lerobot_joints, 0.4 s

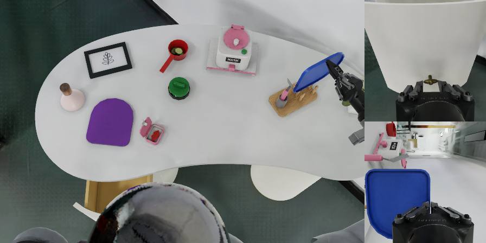R joints 33 30 -135 73 -2 21 68, 591 -421 220, 85 53 0, 0 0 100, 4. L joints 110 -61 10 -82 -19 -33 -37, 141 203 -180, 84 -2 -54, -2 -100 0, 34. Camera 2 -20 1143, 39 2 -92, 4 -100 0
{"right_j1.pos": 32.7, "right_j2.pos": 30.4, "right_j3.pos": -135.0, "right_j4.pos": 73.3, "right_j5.pos": -1.7, "right_j6.pos": 20.9, "right_j7.pos": 67.6, "right_grip.pos": 4, "left_j1.pos": 110.0, "left_j2.pos": -60.9, "left_j3.pos": 10.2, "left_j4.pos": -81.8, "left_j5.pos": -19.1, "left_j6.pos": -33.2, "left_j7.pos": -36.9, "left_grip.pos": 33}

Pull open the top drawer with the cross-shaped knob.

{"right_j1.pos": 31.0, "right_j2.pos": 29.3, "right_j3.pos": -132.9, "right_j4.pos": 72.4, "right_j5.pos": -3.3, "right_j6.pos": 21.2, "right_j7.pos": 67.5, "right_grip.pos": 0, "left_j1.pos": 111.2, "left_j2.pos": -62.2, "left_j3.pos": 7.6, "left_j4.pos": -81.8, "left_j5.pos": -18.1, "left_j6.pos": -32.6, "left_j7.pos": -35.0, "left_grip.pos": 0}
